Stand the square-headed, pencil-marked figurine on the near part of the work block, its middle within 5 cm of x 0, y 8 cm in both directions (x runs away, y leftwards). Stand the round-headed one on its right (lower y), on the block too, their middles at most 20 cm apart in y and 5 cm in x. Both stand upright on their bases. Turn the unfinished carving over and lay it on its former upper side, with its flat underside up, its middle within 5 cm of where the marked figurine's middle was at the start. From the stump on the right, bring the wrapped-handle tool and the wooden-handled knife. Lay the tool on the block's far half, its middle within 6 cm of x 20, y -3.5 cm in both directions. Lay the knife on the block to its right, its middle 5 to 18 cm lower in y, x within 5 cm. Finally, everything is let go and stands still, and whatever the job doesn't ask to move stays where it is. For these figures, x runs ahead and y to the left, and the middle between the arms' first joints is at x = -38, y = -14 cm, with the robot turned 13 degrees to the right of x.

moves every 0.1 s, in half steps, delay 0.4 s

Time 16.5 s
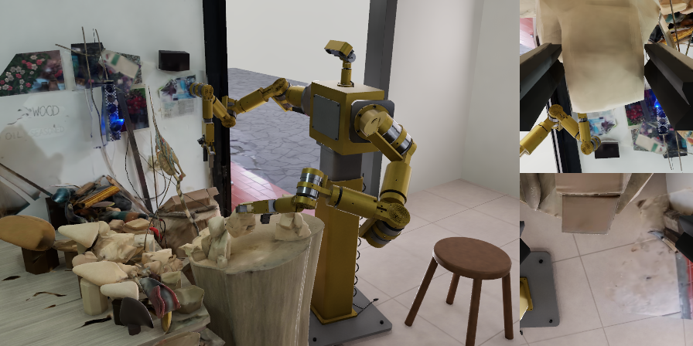C520 R435692794498600498464501593092e459640841 L487668613453540579412488454055e597643544

L509516488
L511514486
L513514481
L517520477
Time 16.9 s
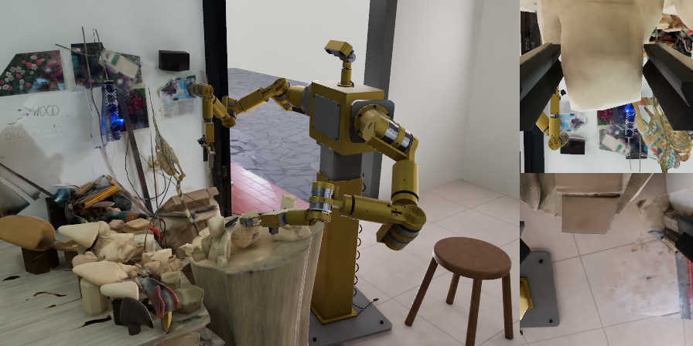C520 R435692794498600498464501593092e459640841 L490674608447538576418500443054e607643543

L519524475498500496490
L523530469496500494490
L525534465492500494490
L523542467492500492490
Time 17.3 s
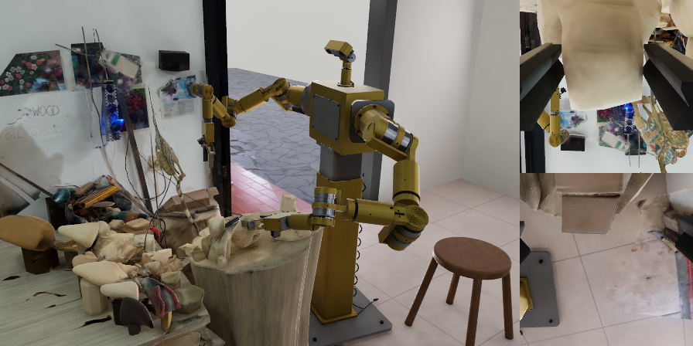C520 R435692794498600498464501593092e459640841 L492675605447536576418499443054e609644543

L523544469492500492490
L521544471492500494490
L521544473492500494490
L517542477492500492490
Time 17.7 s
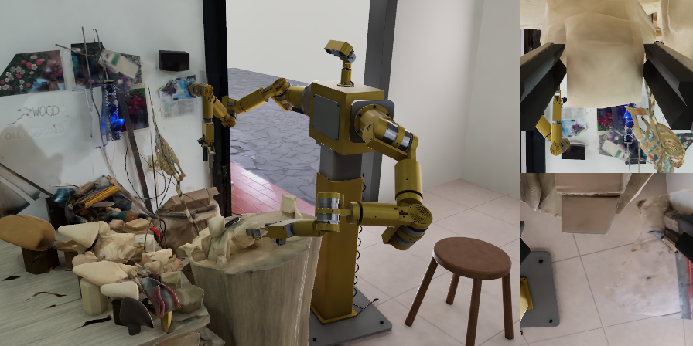C520 R435692794498600498464501593092e459640841 L496681599448541575418500443052e611643543

L515538479492500492490
L511528486494500496490
L508524490494500496490
L506514496
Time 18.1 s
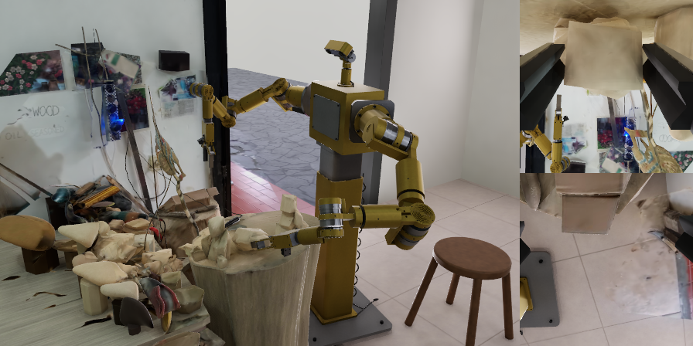C520 R435692794498600498464501593092e459640841 L501691593451549572418500443052e612642542

L502504500
hold
hold
hold
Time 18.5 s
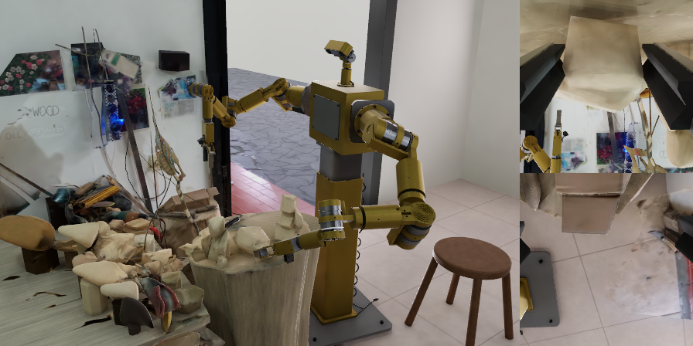C520 R435692794498600498464501593092e459640841 L502696591452553570418501443052e612641542

L502502500500500500525
L500500500500500500525
L500500500500500500523
L500500500500500500508
hold
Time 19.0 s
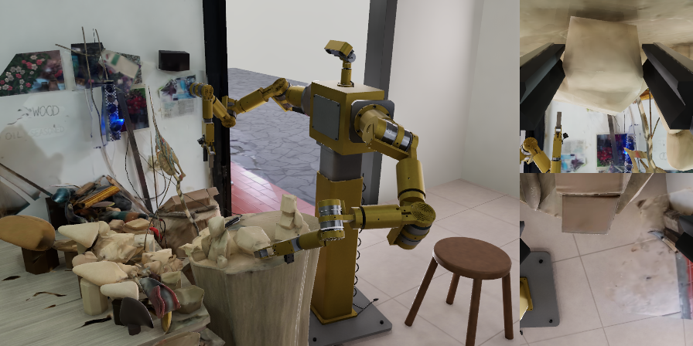C520 R435692794498600498464501593092e459640841 L503696591452553570418501443052e612641542

hold
hold
hold
hold
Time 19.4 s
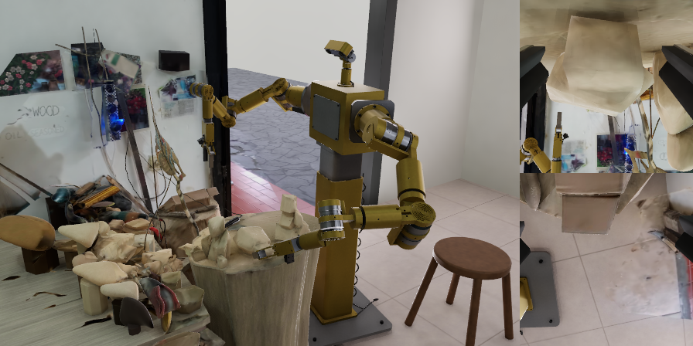C520 R435692794498600498464501593092e459640841 L503696591452553570418501443075e612640541

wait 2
L506478492
L511456484
L495426486486512505500
L478406493472526507500
L446406508461536514506
L425416523455542516506
L419420535455546516507
L417420537455546516500
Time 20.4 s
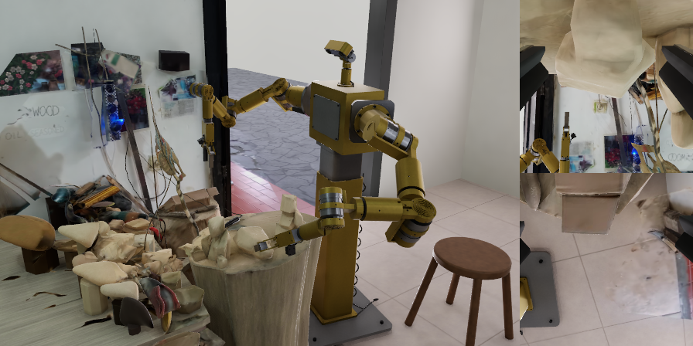C520 R435692794498600498464501593092e459640841 L504685589459560569412496452075e604636541

L423428537455546516505
L431436537453548514500
L439448533452548512500
L443454530454546512500
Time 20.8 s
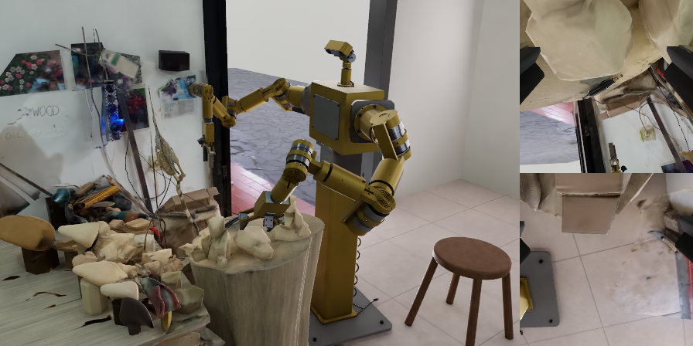C520 R435692794498600498464501593092e459640841 L493674592472577558404479481080e580629544

L451466526454544512500
L457474524452546512500
L461482522452546510500
L465486519452546510500
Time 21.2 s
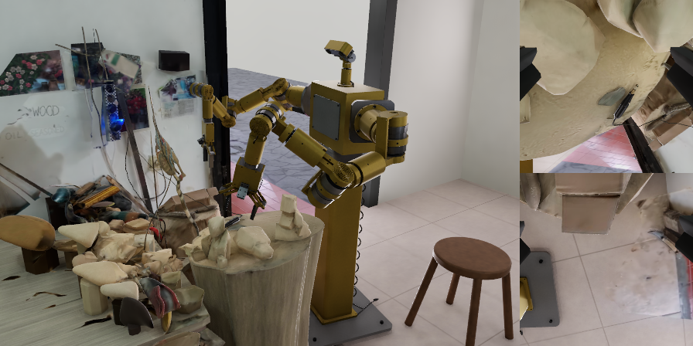C520 R435692794498600498464501593092e459640841 L480664596481591537407472523083e554614557

L467490515452546510500
L467492515452544510500
L475494513462534510500
L482496511474526507500
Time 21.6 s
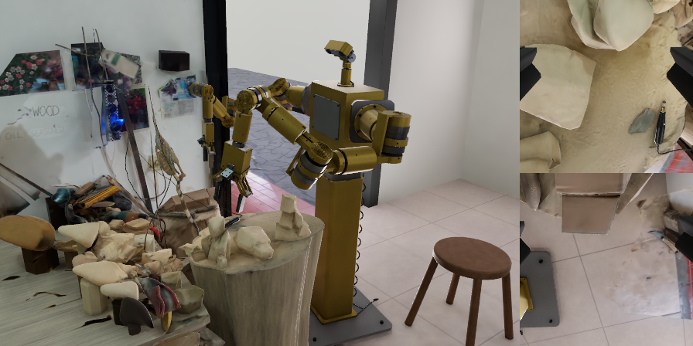C520 R435692794498600498464501593092e459640841 L471660599482598510423480561083e541603571

L492498506486514503500
L498500504
hold
hold
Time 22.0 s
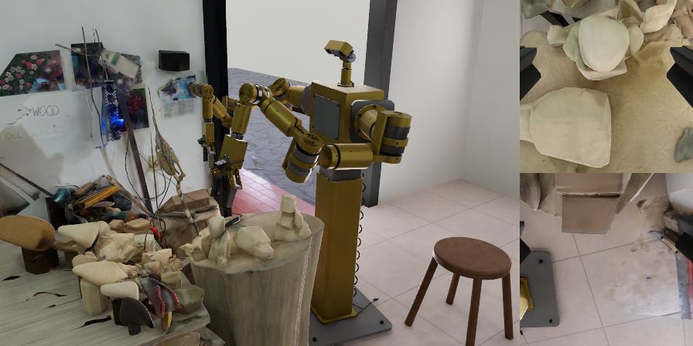C520 R435692794498600498464501593092e459640841 L465658601474595485447498584083e536600580

hold
L496516498
L492532496500498500500
L490558492500496500500
L488576491500496500500
L492580490
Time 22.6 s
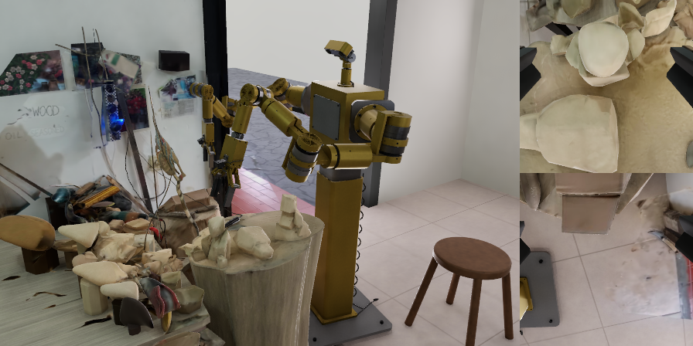C520 R435692794498600498464501593092e459640841 L465658602473595484448500585083e536601581

L494574490
L496556492
L498544494
L498524498500498498460
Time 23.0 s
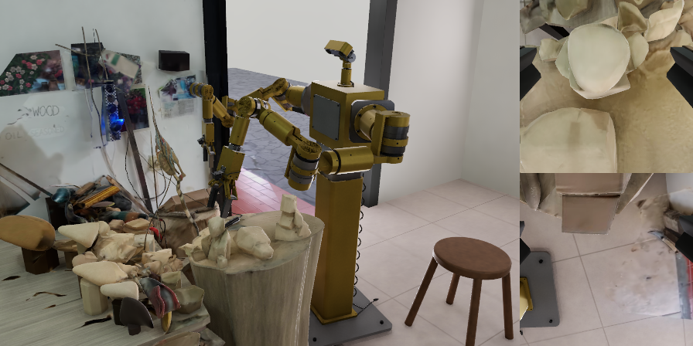C520 R435692794498600498464501593092e459640841 L461672601473595483447500585083e536607580

L500508498500498498460
L500500498500500500460
L500500500500500500460
L500500500500500500460
